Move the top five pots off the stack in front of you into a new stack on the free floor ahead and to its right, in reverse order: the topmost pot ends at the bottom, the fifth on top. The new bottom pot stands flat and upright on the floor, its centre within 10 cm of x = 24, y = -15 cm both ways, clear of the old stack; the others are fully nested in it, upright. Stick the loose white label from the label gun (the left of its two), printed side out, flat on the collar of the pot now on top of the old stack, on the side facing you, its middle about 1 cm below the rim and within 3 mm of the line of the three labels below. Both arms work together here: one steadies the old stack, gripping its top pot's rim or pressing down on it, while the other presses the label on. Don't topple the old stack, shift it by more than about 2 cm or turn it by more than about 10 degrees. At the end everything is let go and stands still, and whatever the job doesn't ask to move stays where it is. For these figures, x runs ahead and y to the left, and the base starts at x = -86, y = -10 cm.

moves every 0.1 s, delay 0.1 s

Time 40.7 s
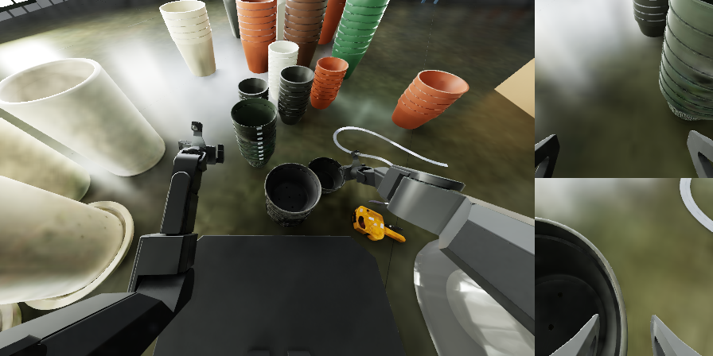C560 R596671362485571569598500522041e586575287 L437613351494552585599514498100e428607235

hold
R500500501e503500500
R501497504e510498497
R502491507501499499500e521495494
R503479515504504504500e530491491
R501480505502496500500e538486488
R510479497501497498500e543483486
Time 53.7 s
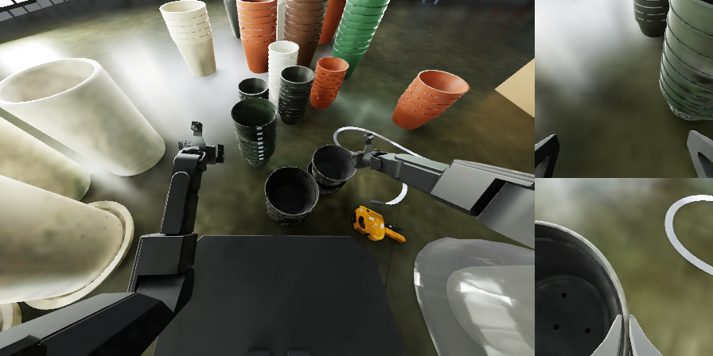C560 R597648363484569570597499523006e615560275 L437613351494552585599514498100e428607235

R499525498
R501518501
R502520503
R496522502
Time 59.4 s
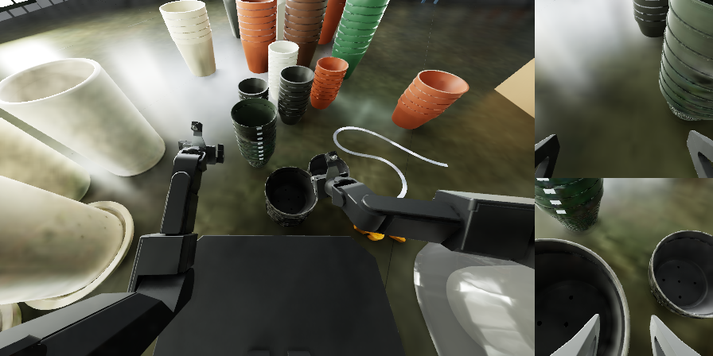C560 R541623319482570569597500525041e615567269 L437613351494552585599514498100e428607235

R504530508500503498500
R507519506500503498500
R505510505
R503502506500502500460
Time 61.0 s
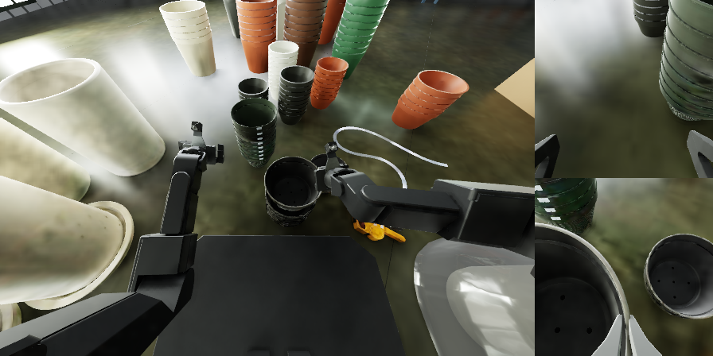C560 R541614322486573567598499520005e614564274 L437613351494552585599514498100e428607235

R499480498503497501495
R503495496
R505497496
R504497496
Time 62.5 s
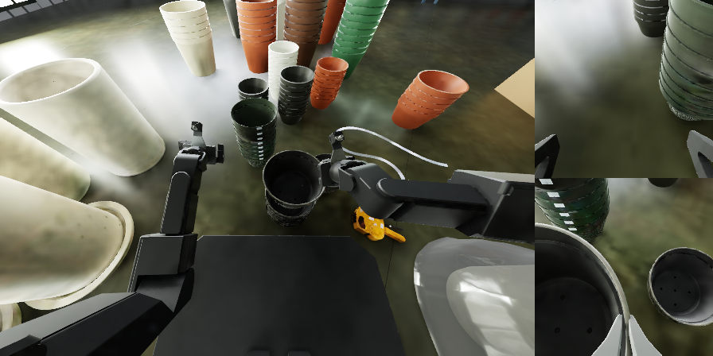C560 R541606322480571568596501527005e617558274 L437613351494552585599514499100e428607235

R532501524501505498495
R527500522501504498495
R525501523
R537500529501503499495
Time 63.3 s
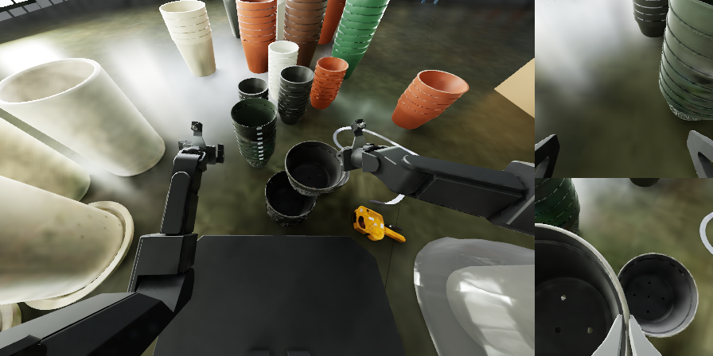C560 R559608335481572567596501527005e627548266 L437613351494552585599514498100e428607235

R534496526502505499495
R533498524501505499495
R529498526
R538496532502504499495
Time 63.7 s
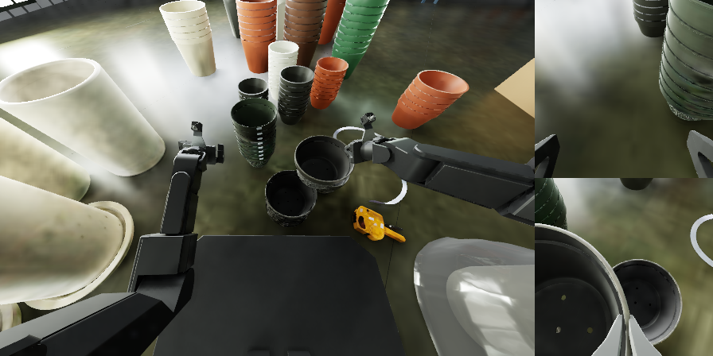C560 R569609343480572567596501528005e630544264 L437613351494552585599514498100e428607235

R536494526502506498495
R534496524501505499495
R531498526
R540498532501504499495
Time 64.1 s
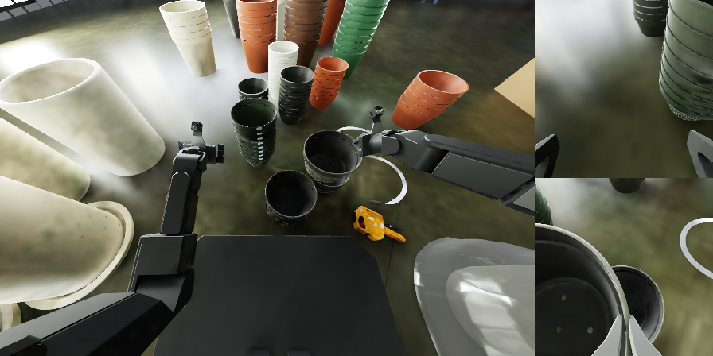C560 R578608350481572567596500527005e631542264 L437613351494552585599514498100e428607235

R533496525501505499495
R528504522501504500495
R524513522
R533520526500504500495
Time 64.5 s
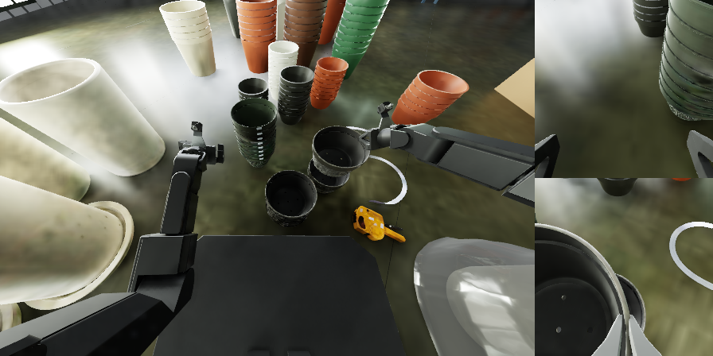C560 R588610357481571568596500527005e631541264 L437613351494552585599514498100e428607235

R521513520500504500495
R505520513
R496529510
R498541509
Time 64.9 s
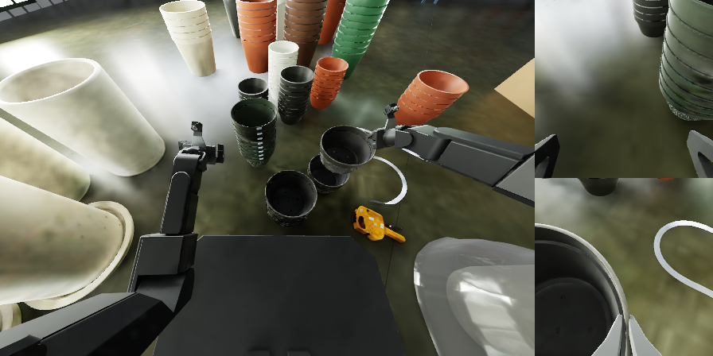C560 R597615363484570570597499524005e629543266 L437613351494552585599514498100e428607235

R501533503
R503532502
R500533504
R497541504
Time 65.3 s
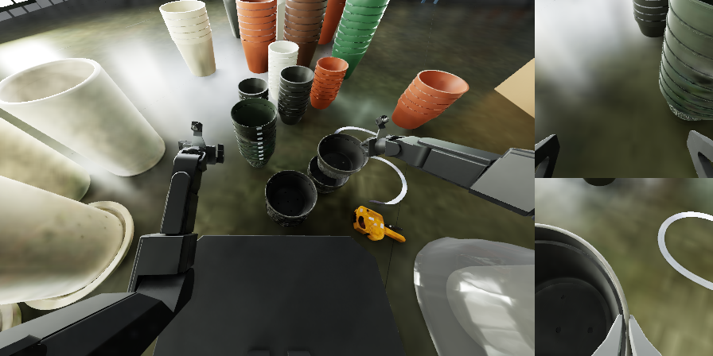C560 R598627363484570570597499524005e625549270 L437613351494552585599514498100e428607235

R494532501
R497533500
R500535503
R499542503
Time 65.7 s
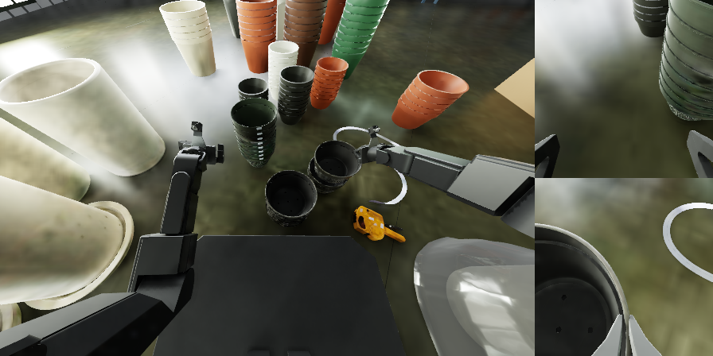C560 R598640364483569570597499524005e619556273 L437613351494552585599514498100e428607235

R496532500
R498532499
R501533502
R501530503
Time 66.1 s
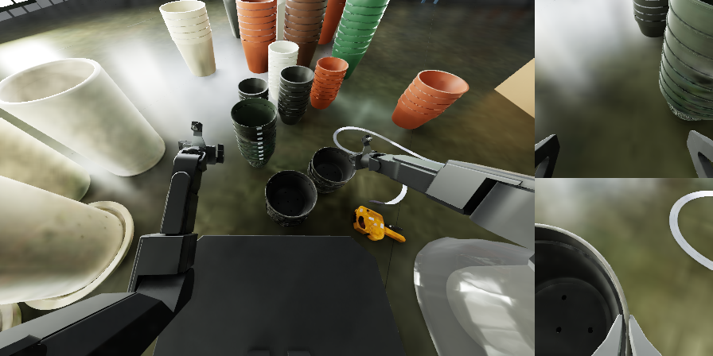C560 R597650364482570569597500524005e614561276 L437613351494552585599514498100e428607235

R498524501
R500513500499501499537
R502507500499502499537
R498506500499501500528
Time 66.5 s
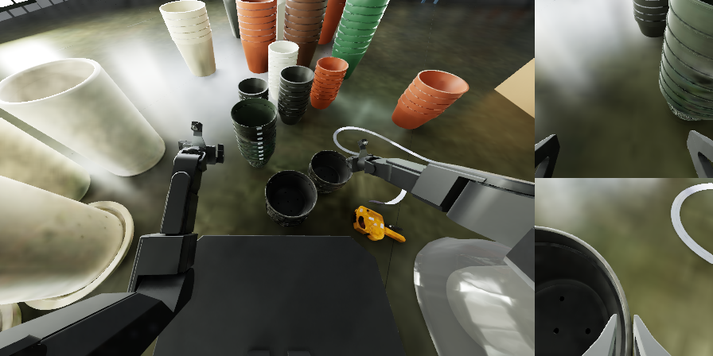C560 R597656364483570569597500524023e608565279 L437613351494552585599514498100e428607235

R497505500499500500508
R497505500
R496505500
R494504500
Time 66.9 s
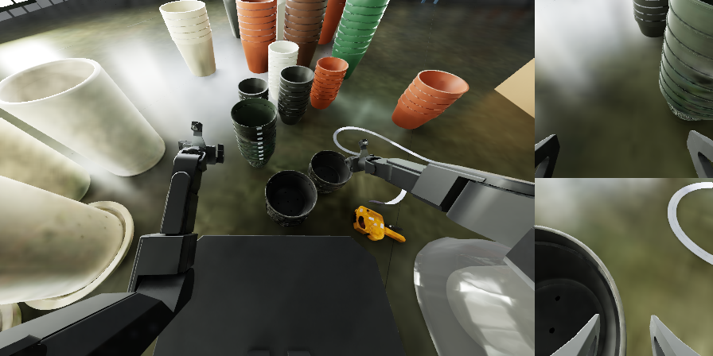C560 R598656364484570569597499523040e609565279 L437613351494552585599514498100e428607235

R494482499
R496460497
R482449488503498503500
R479452480503500502500
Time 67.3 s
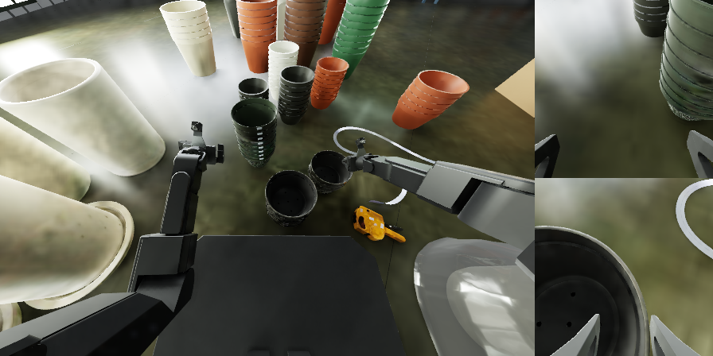C560 R594651362486573567597498523040e612562276 L437613351494552585599514499100e428607235

R464464476502497503500
R456475474501495504500
R464481474500497503500
R474479476
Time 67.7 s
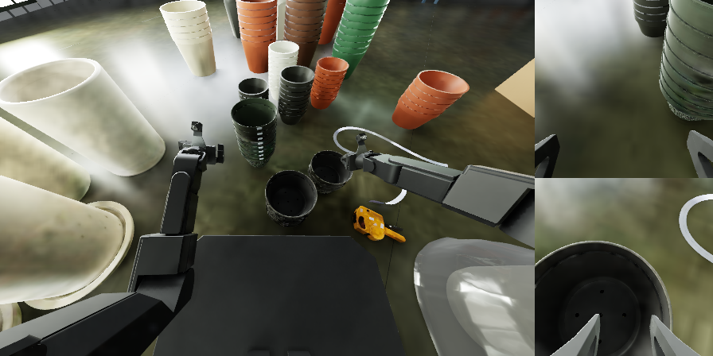C560 R583639354485571568597499523040e621557270 L437613351494552585599514498100e428607235

R479478477
R478479477
R474481476
R474483475
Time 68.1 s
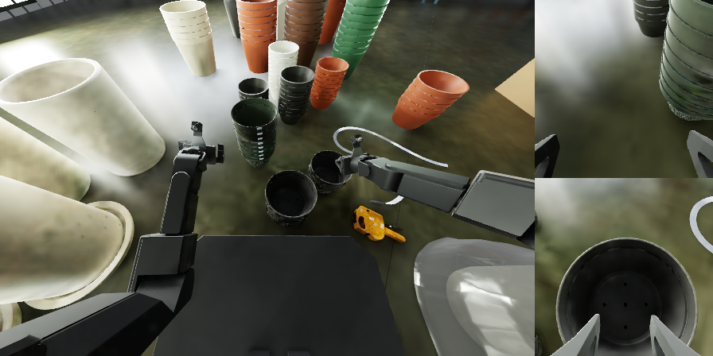C560 R573633346485571569597499522040e623557267 L437613351494552585599514498100e428607235

R475485474
R474487473
R473491472
R470493472
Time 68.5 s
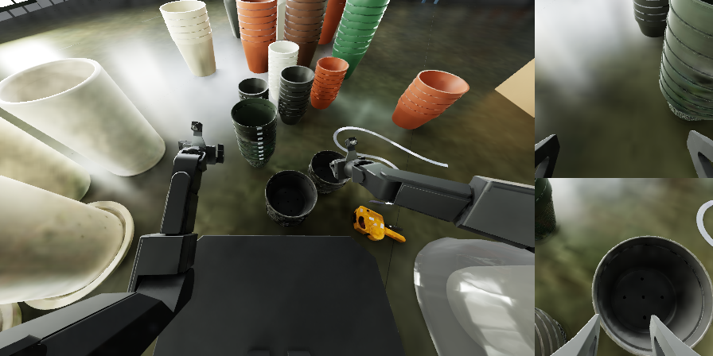C560 R564628338486570570598498521040e623558266 L437613351494552585599514498100e428607235

R468495472
R462497472500497503500
R461499473499497503500
R474499481499497502500
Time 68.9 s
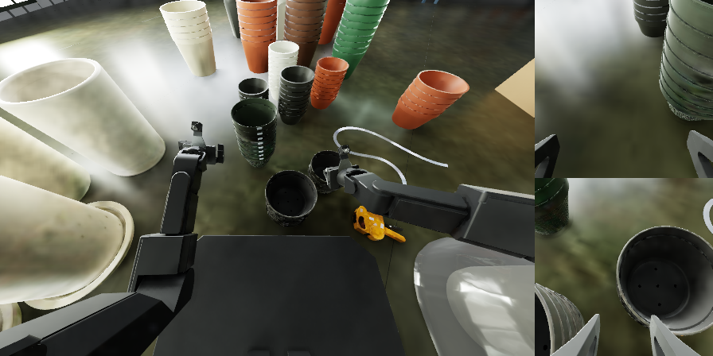C560 R555628329487570570598497521040e621562266 L437613351494552585599514498100e428607235

R479497486500498502500
R485497487
R480499485499498502500
R480499486499497502500
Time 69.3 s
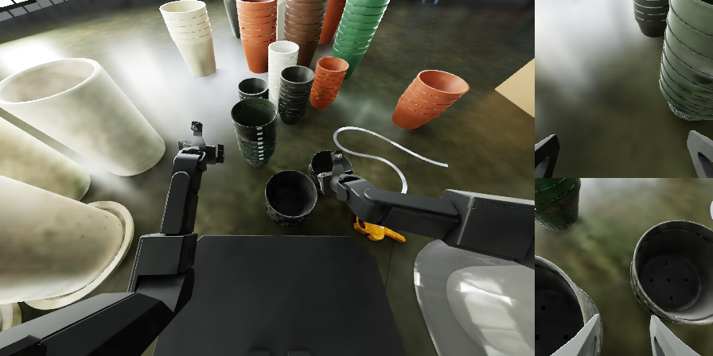C560 R549628324487570570598498521040e618566267 L437613351494552585599514498100e428607235

R486498490
R489499491
R489499491
R489498491
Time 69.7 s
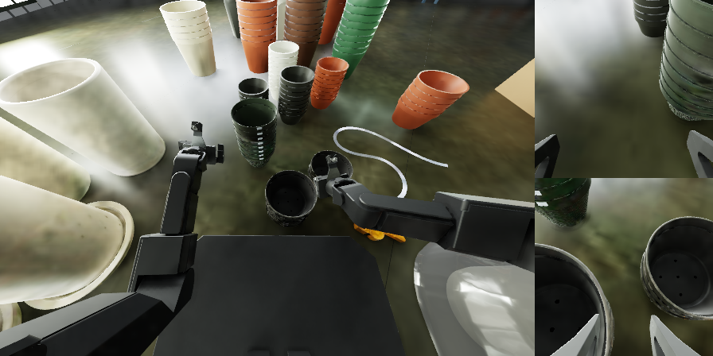C560 R545628321486571569598498522040e616568268 L437613351494552585599514498100e428607235

R488498491
R489498492
R491498494
R494498496
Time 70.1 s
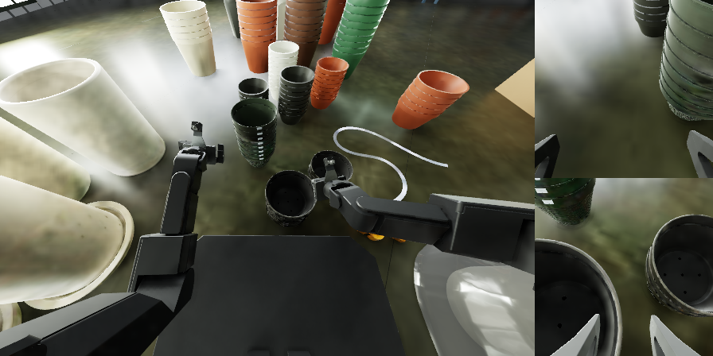C560 R543628319485571569597498522040e614569268 L437613351494552585599514498100e428607235

R496498497
R496498497
R496498497
R497498498
R498499499
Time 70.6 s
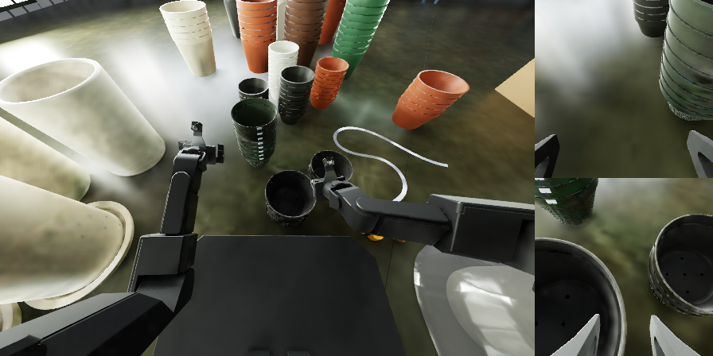C560 R542628319484571569597499523040e614569268 L437613351494552585599514498100e428607235

hold
hold
R497511506
R496523512500500501500
R501531511
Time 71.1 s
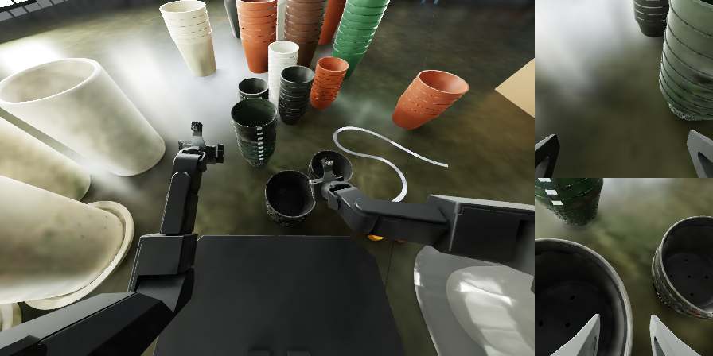C560 R540629319482570569597500525040e614570268 L437613351494552585599514498100e428607235

R510531508499504498500
R511520505499503498500
R508510505
R506502506501502499460
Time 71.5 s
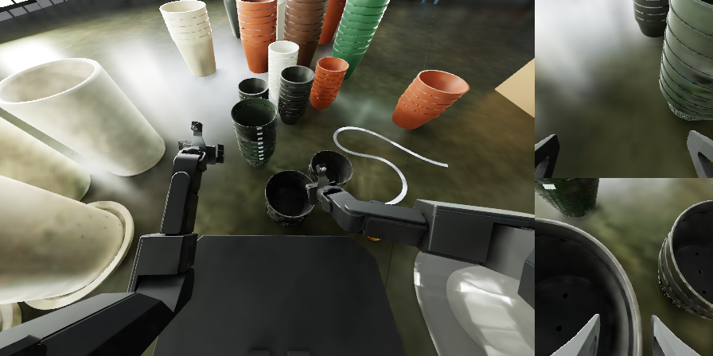C560 R540638320483571568597500525040e611574267 L437613351494552585599514498100e428607235

R505502505501502500460
R505502505500502500475
R505503503499502499495
R505502503500501499495
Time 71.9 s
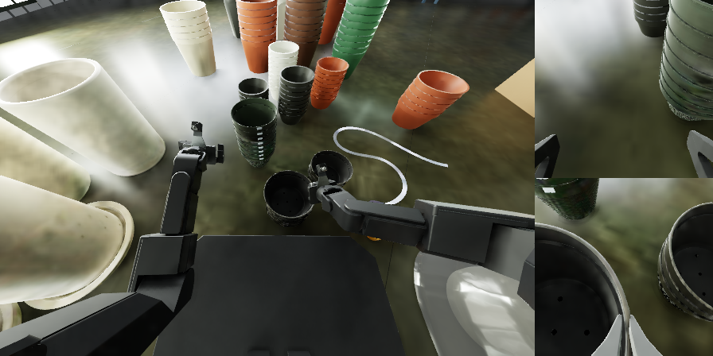C560 R540638320482570569597501524005e611575267 L437613351494552585599514498100e428607235

R503502502500501499495
R505496503
R504490503
R504485502
R502480503
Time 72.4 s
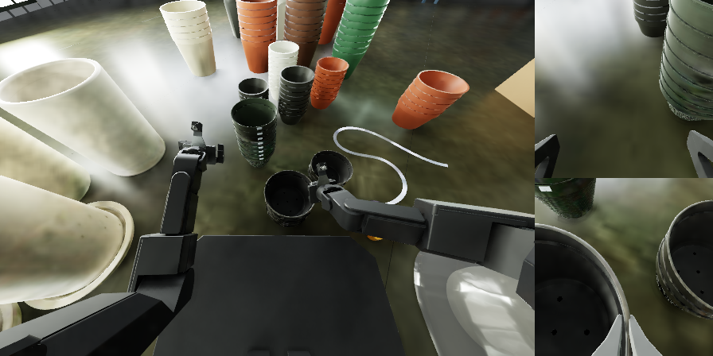C560 R540638321484572568597500522005e611574267 L437613351494552585599514498100e428607235

R500463502
R501447502502498501495
R499436504504497502495
R498437502504498502495
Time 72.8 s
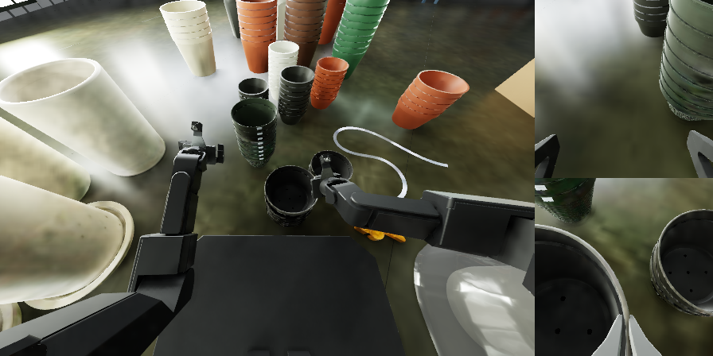C560 R541626322486573567598500521005e612569270 L437613351494552585599514498100e428607235

R496460498503497502495
R497480497503497502495
R503494497
R503494497
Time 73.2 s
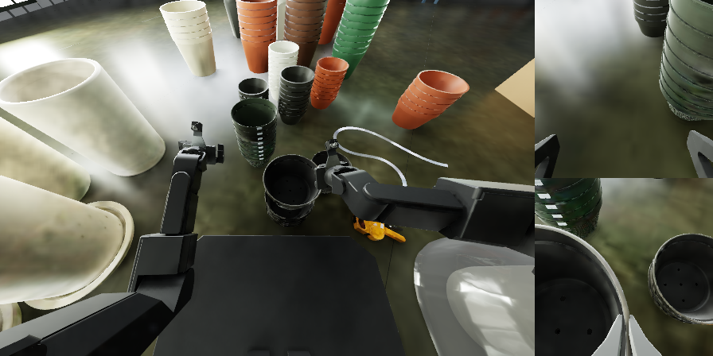C560 R540615323484571568598501522005e614563274 L437613351494552585599514498100e428607235

R503494497
R503494497
R502496498
R501497499
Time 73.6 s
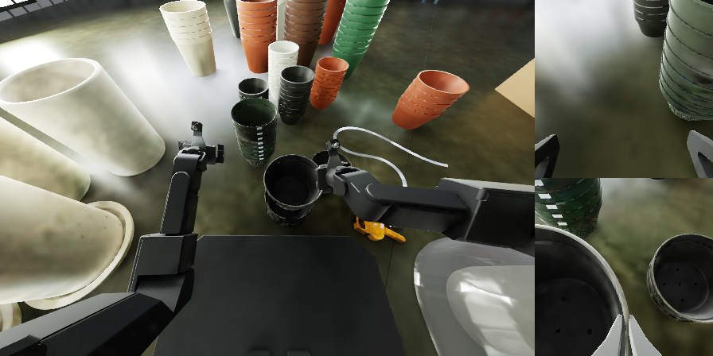C560 R541614322484571569598500522005e615563273 L437613351494552585599514498100e428607235

R500498499
hold
hold
hold
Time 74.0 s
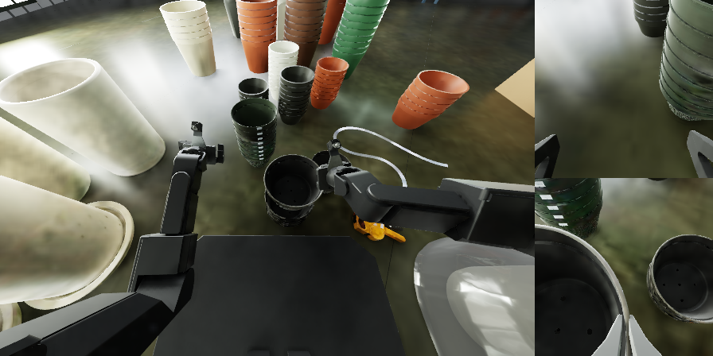C560 R541613322484571569597501523005e616562273 L437613351494552585599514498100e428607235

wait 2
R512500509
R523500518
R538501527500503498495
R531501524501504498495
R528499524501504499495
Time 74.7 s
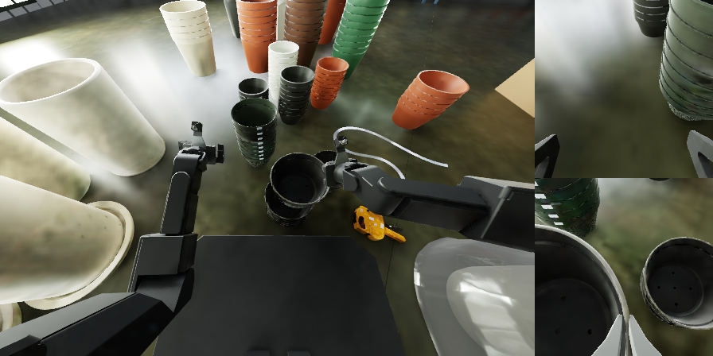C560 R548614326482571568597501525005e621558269 L437613351494552585599514498100e428607235

R526499526
R537497532501503498495
R534498526501505497495
R531497525501504498495
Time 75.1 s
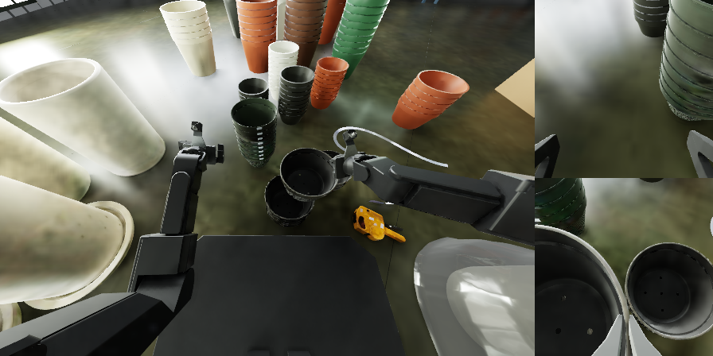C560 R557614333482571568597501526005e625553266 L437613351494552585599514498100e428607235

R527499525
R538496532502504499495
R534496527502505498495
R532498524501504499495
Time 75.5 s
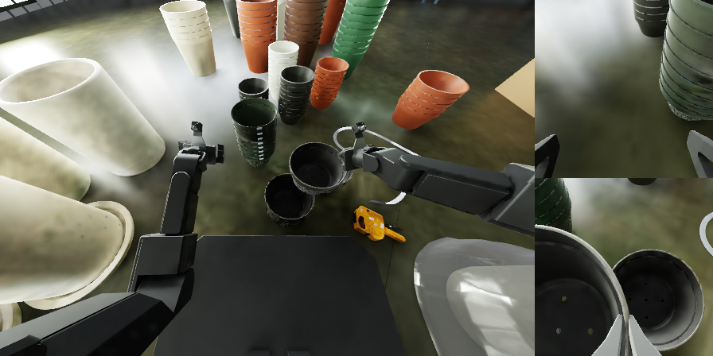C560 R565614340482571568597500526005e628549265 L437613351494552585599514498100e428607235

R528498525
R538496532501504499495
R535495526502505498495
R534496525501505499495
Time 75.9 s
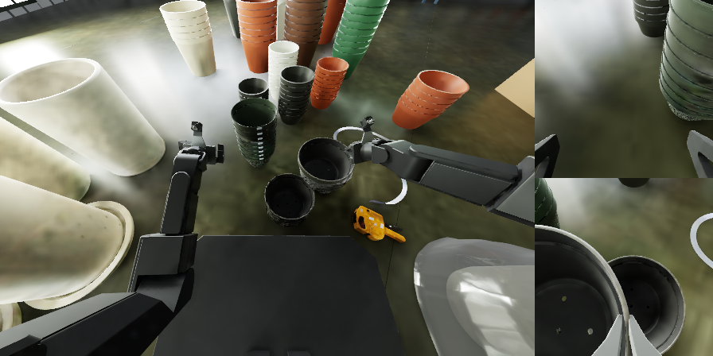C560 R574615347481571567596500526005e629547265 L437613351494552585599514498100e428607235

R531499525
R539497532501504499495
R532496525502505499495
R527504522501504500495
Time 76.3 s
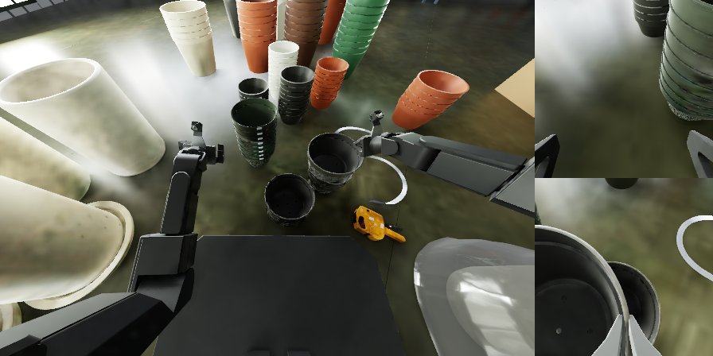C560 R584615354482572567597499526005e629545265 L437613351494552585599514498100e428607235

R524512523
R533516529501504499495
R521510522501504500495
R506519513
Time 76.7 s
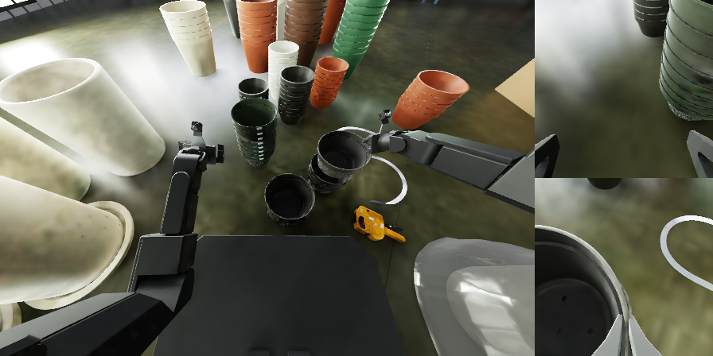C560 R596619360484571568597498524005e628545267 L437613351494552585599514498100e428607235

R499529511
R501541510
R501532504
R502532501497502499495
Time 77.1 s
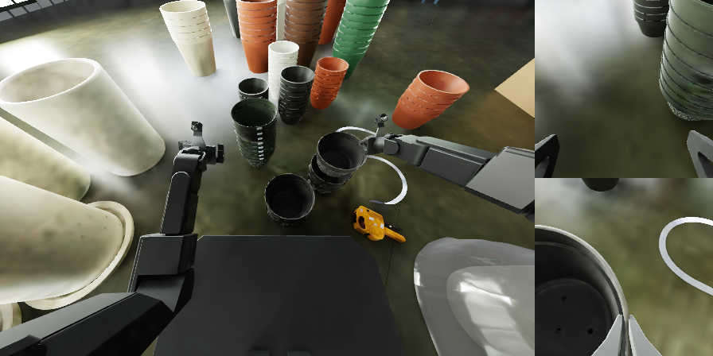C560 R597628364483570570597500524005e624550271 L437613351494552585599514498100e428607235

R500534503
R497541504
R494533500
R497532499
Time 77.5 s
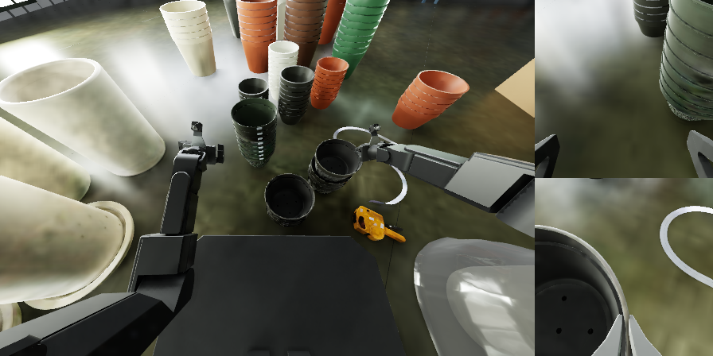C560 R598639365484570569597499524005e619555274 L437613351494552585599514498100e428607235

R500532502
R500530503
R498524501
R500514500499501500537
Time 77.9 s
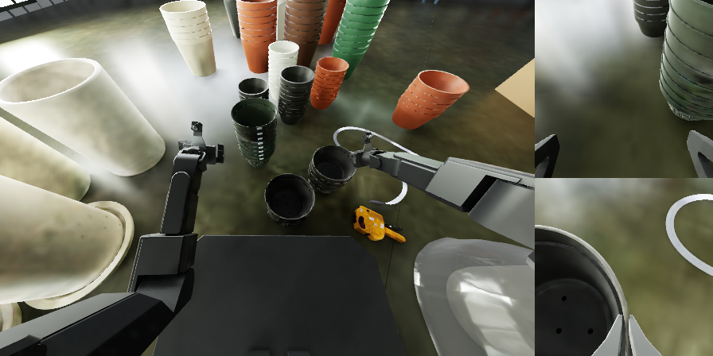C560 R597648365483570569597500524005e614560277 L437613351494552585599514498100e428607235

R501508500499501499537
R498507500499501500528
R495506500499500500508
R495507500
